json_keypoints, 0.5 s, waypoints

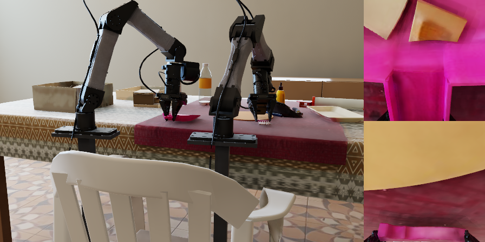R 277 -355 20, -50 -9 -86, 18 -98 0, 49. L 186 -16 26, -13 4 -99, -16 -99 -2, 26. Camera -1063 -323 261, 96 20 -19, 21 -98 0
{"right": {"points": [336.7, -343.8, 123.5, 270.7, -321.1, 20.0, 283.3, -388.9, 20.1]}, "left": {"points": [202.0, -21.3, 144.5, 182.6, -39.3, 25.2, 189.9, 6.5, 26.1]}}

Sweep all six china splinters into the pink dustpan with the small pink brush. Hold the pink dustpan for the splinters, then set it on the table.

{"right": {"points": [337.0, -342.4, 123.1, 275.0, -339.6, 19.4, 279.9, -366.6, 19.4]}, "left": {"points": [201.7, -23.1, 144.1, 182.5, -28.8, 25.4, 185.5, -9.0, 25.7]}}
